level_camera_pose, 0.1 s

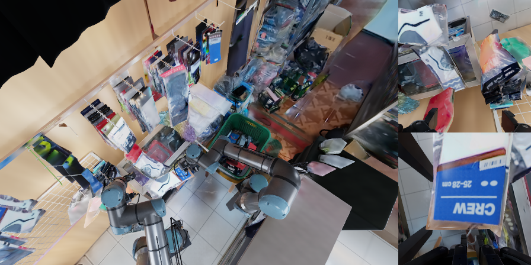R -54 1340 397, -8 100 2, -59 -6 81, 16. L -401 1075 250, -24 88 42, -86 1 -51, 88. Camera 1501, 0 90 44, 100 0 0
R486835349492600502441494581016 L400769313476588542414501449088

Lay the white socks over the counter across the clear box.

R474839353496599488479511597000
